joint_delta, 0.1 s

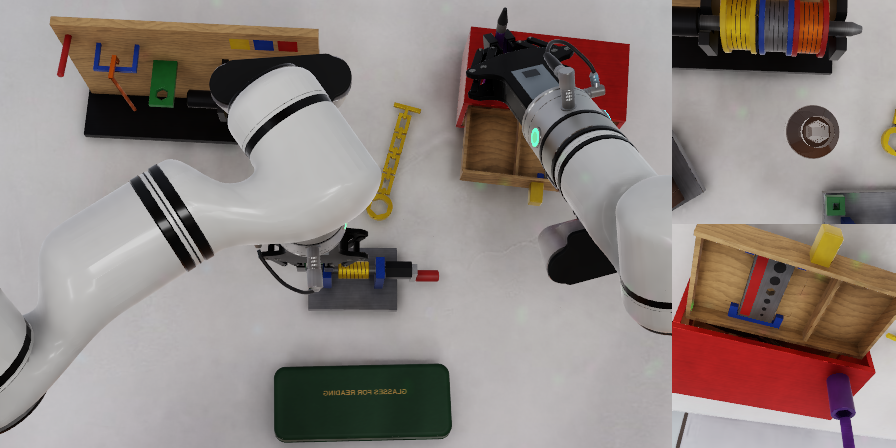R joints 62 86 -161 -79 11 40 -88, 537 -91 142, 73 22 -65, -30 95 -1, 8. L joints -66 -113 117 58 130 88 -240, 352 57 77, 2 0 -100, 6 -100 0, 17. Camera 157 26 916, 26 2 -96, 7 -100 0

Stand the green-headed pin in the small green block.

R466520528509507504458492 L501501504497499495500501
